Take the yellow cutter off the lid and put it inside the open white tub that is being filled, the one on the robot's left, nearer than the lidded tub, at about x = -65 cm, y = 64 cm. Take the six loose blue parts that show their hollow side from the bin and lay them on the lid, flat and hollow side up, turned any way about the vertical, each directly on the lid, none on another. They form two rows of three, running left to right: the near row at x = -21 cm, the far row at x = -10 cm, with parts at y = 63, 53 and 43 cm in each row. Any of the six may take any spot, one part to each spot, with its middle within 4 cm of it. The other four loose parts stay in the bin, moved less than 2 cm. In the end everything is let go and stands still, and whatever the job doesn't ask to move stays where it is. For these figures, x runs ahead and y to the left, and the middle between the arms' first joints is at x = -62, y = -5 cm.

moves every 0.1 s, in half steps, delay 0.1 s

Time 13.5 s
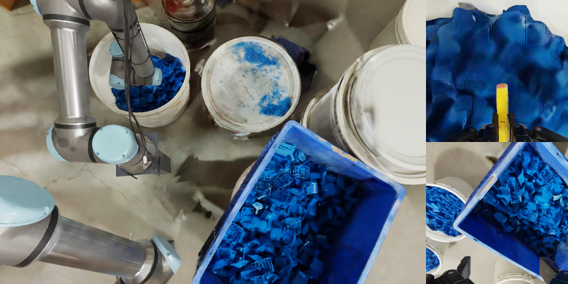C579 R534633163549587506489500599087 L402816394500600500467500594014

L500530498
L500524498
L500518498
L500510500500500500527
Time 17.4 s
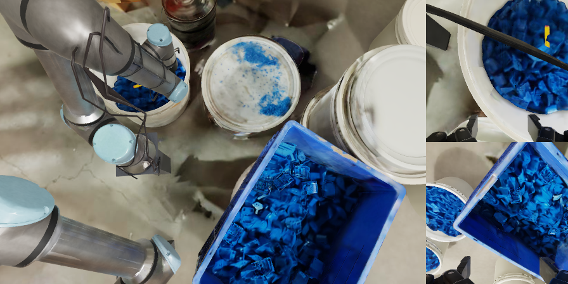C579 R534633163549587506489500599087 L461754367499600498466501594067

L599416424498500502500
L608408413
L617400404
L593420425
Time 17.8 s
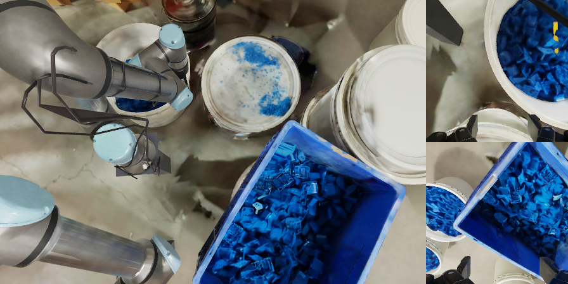C579 R534633163549587506489500599087 L473744358498600498466502594067

L591418419
L592416413
L597406400
L601398388498500500500
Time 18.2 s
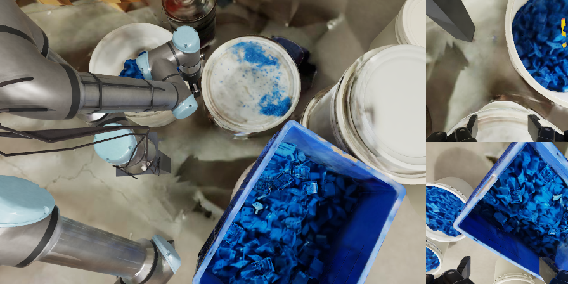C579 R534633163549587506489500599087 L485734348498600497466502594067

L578420410
L575416403
L573412397
L577404386498500502500
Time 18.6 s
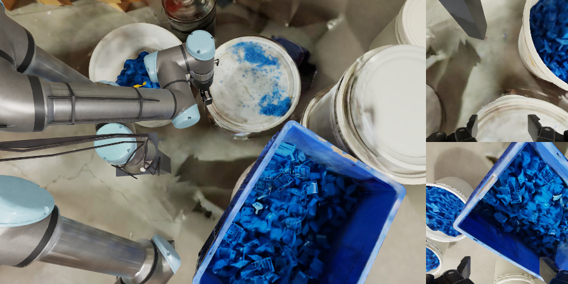C579 R534633163549587506489500599087 L495724336498600497466502594067

L580396374
L561418400
L558416394
L554412387
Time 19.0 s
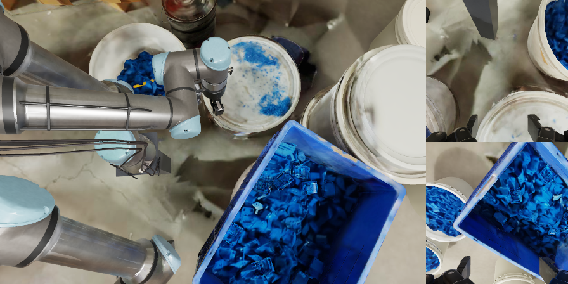C579 R534633163549587506489500599087 L504713322497600496466503594067

L556404373
L559396362
L544418390
L542416386498500502500
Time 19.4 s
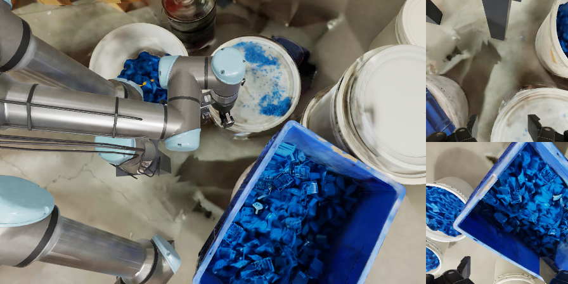C579 R534633163549587506489500599087 L511701307497600496466503594067

L541412382
L542404368
L544396356
L533418385
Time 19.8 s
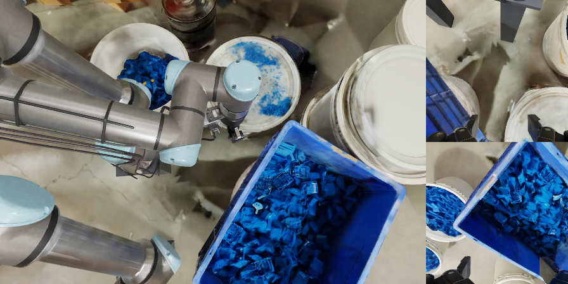C579 R534633163549587506489500599087 L516691293496600495466503594067

L531416381
L529414376
L528412372498500500500
L528414370
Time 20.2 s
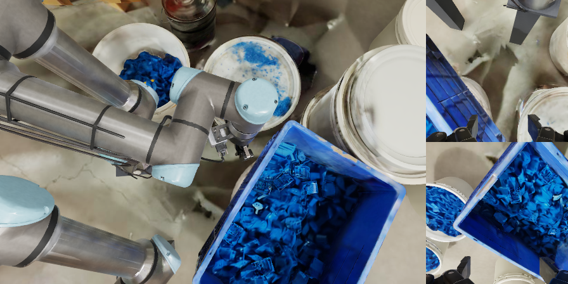C579 R534633163549587506489500599087 L520681278496600495466503594067

L519434401
L511456433
L506474462
L502488480
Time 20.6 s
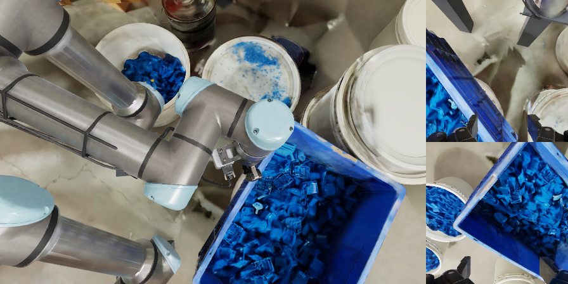C579 R534633163549587506489500599087 L522673267496600495466504594067

L501494490
L500498496
hold
hold
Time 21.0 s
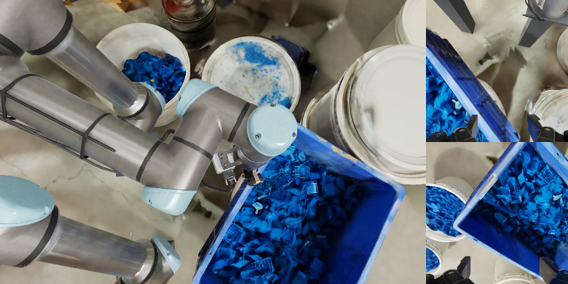C579 R534633163549587506489500599087 L522672266496600494466504594067

hold
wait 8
L512504483
L543520440
L582548372
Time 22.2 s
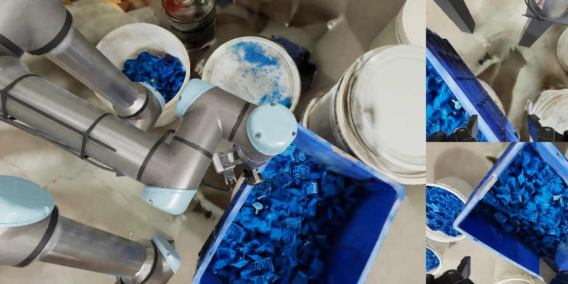C579 R534633163549587506489500599087 L523673265496600494466504594067

L619582294
L600574316
L607610258
L574588315
